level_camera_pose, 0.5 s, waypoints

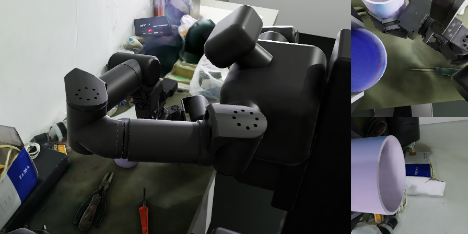R -181 906 930, -87 10 -48, -48 0 88, 94. L -56 829 850, 7 99 13, 90 -1 -44, 93. Camera 996, 0 65 76, 100 0 0
R455726483413510452452500588094 L486707463507599513590499456093

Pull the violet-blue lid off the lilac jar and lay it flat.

R455726483413510452452500588075 L496734454506599512590500456074
